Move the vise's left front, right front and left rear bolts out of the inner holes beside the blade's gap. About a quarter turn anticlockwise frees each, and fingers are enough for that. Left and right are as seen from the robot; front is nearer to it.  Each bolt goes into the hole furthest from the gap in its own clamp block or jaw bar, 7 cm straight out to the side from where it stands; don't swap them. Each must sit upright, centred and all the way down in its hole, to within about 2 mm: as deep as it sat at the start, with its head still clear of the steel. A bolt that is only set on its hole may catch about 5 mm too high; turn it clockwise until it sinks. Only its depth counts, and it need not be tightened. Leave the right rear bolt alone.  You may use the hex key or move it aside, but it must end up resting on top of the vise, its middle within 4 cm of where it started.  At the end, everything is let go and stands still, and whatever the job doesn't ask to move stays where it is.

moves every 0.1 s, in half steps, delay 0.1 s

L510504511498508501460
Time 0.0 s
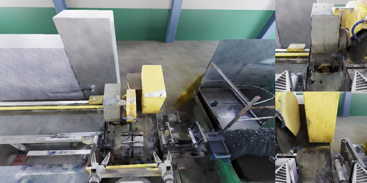C545 R559788351496542591600502504119e543734189 L431788346503537593600504495119e430733183

L519508524496514500460
L535512543495524498460
L546512555496532500460
L532506542498522501460
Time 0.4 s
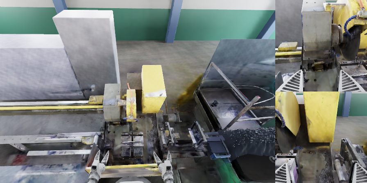C545 R559788351496542591600502504119e543734189 L437792351517541590598504480044e424741189

L532508542496522502483
L541518549494530501500
L532510540496522500500
L531508543496522502500
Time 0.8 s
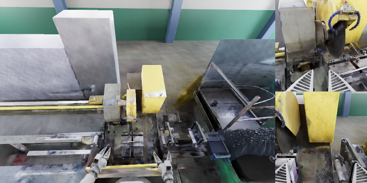C545 R559788351496542591600502504119e543734189 L443794359530544585593504464026e412753201

L541516549493530504500e421542596
L526510538495522503500e438528576
L525508541497522504500
L540518547495530503500
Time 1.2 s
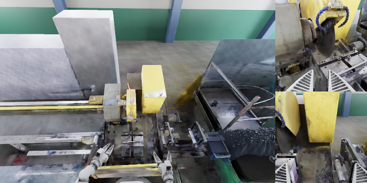C545 R559788351496542591600502504119e543734189 L449797365543548577586503449026e401759216

L528512537496522502500
L525510541497522504500
L541520546494530505500
L524510539496522504500
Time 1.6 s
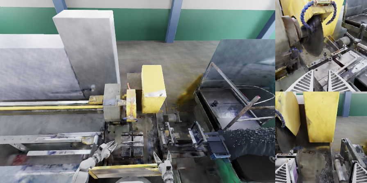C545 R559788351496542591600502504119e543734189 L457802372556551565575502433026e391761233

L521508541498520505500
L539520545496528504500
L523508540498522505500
L517502547500522504500
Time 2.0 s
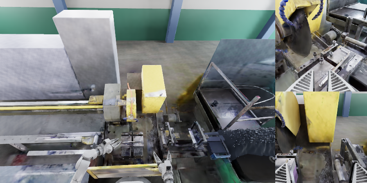C545 R559788351496542591600502504119e543734189 L462805378563555554564502423026e384759252

L537516546497530504500
L520504544500520504500
L514500549502518508500
L533518548499528507500
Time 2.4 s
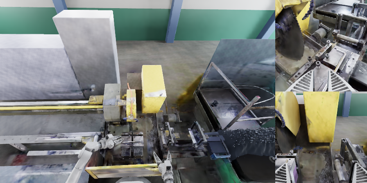C545 R559788351496542591600502504119e543734189 L469810383571558540549500413026e382755269

L516506546503520505500
L513500552505518506500
L527516540499524507500
L523506545500520504500
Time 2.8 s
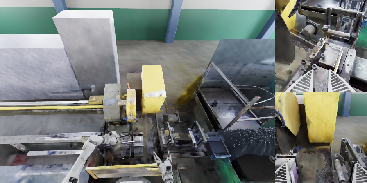C545 R559788351496542591600502504119e543734189 L475815388574562526533500406026e383752284

L517498543504516503500
L520506530504514503500
L518506527502512504500
L515504521502512504500e510476546
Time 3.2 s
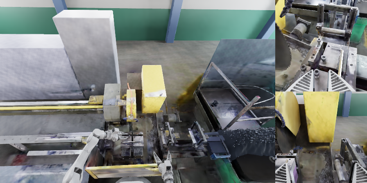C545 R559788351496542591600502504119e543734189 L478818394575564518523501403026e387749296

L514502518501510502500e506474539
L502494517
L502496513503502501500
L509502504500504500500
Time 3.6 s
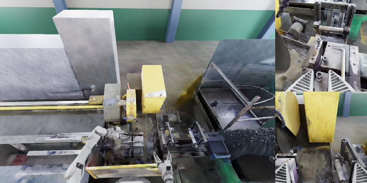C545 R559788351496542591600502504119e543734189 L479819396575565515519502402026e389746302

L510504506500506500500e505482522
L507504510501506502500e503480523
L503496514
L504496512503504501500
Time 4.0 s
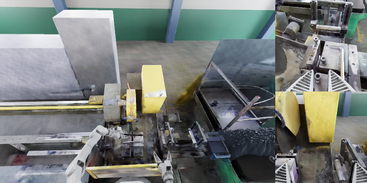C545 R559788351496542591600502504119e543734189 L481820397575565512515501401026e390744305

L504500504
L502498504
hold
hold
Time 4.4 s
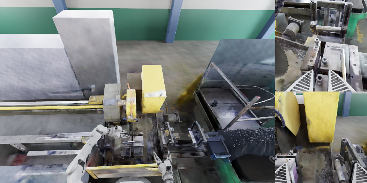C545 R559788351496542591600502504119e543734189 L481820397575565512514502401026e391744307

L510512506
L518524509
L519524511
L512514510
L506512508
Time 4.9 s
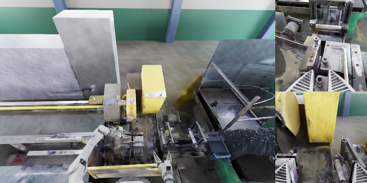C545 R559788351496542591600502504119e543734189 L484824398575565511514501401026e393745309

L503514505e500490509
L502516504e500490509
L496506509
L498506505
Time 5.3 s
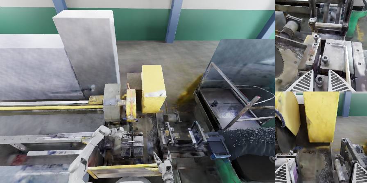C545 R559788351496542591600502504119e543734189 L485827398574566511513502401026e394744310

L504508503
L504506503
L501506502
L501506502
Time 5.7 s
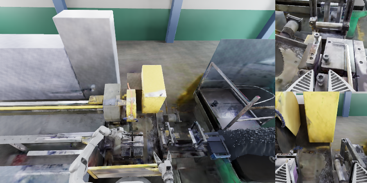C545 R559788351496542591600502504119e543734189 L485829399575566511514502401026e394745310

L501504502
Le497492504
Le497492504
L496494506
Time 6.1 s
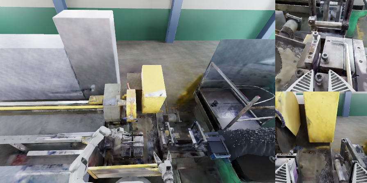C545 R559788351496542591600502504119e543734189 L485830398575566511513502401026e395744311

L497496504
L499496503
L501496502
L502496504
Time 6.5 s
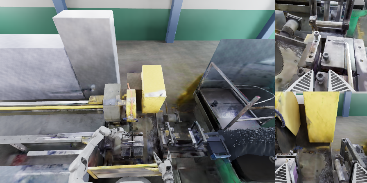C545 R559788351496542591600502504119e543734189 L485829398575566511513502401026e394744311

L502496504
L501496502
L503496501
L503496501
L503496501
L503496501
L503496501
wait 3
L499500503499500498495
L499500503499498498495
L500500500500498500491
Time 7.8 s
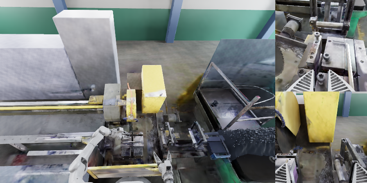C545 R559788351496542591600502504119e543734189 L485829399575565512514502401021e394744310

L502500499500498500491
L499502498498490501492
L498502501498484501493
L497504499500472500495
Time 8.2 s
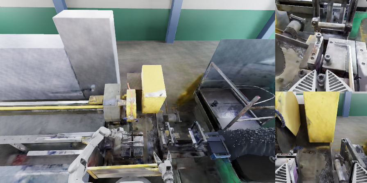C545 R559788351496542591600502504119e543734189 L486829399574565516520502402016e392746307

L497504499500462500495
L496504497500460500506
L498504496498460501500
L498504496498460501500
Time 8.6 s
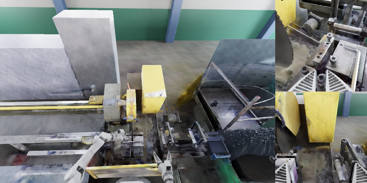C545 R559788351496542591600502504119e543734189 L486829400567565536546501411016e390752296

L499504498500460500500
L501504497500460500500
L501504497500460500500
L501504497498460501500
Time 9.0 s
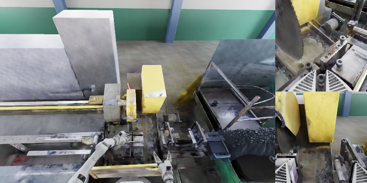C545 R559788351496542591600502504119e543734189 L486829401554565553569502428016e394762287

L501504497498460501500
L501504497500460500500
L501504497500460500500
L501502497500460500500
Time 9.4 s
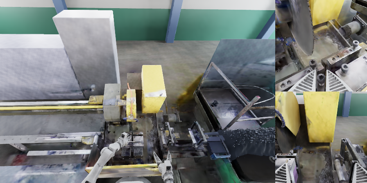C545 R559788351496542591600502504119e543734189 L486829402537565566586502450016e408773279

L501502497500460500500
L501502497499460498500
L502500499497458499500
L504500498497458499500
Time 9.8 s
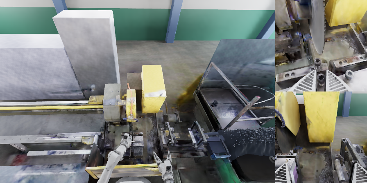C545 R559788351496542591600502504119e543734189 L486829403517565574597502476016e427781273

L504498498499458498500e595508488
L504498498500464500500e581500492
L502500499500468500500
L504494500499476498500
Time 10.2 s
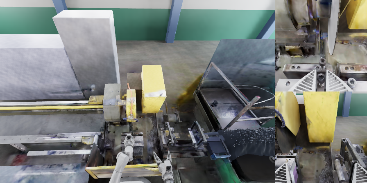C545 R559788351496542591600502504119e543734189 L486828403497565576600502502016e443782271

L504488500499486498500
L504480500
L504476500
L503474501
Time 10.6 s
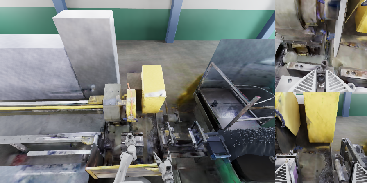C545 R559788351496542591600502504119e543734189 L486825403492566575600501509016e450781271

L503476501
L501484502e515498499
L501494502e513498498
hold
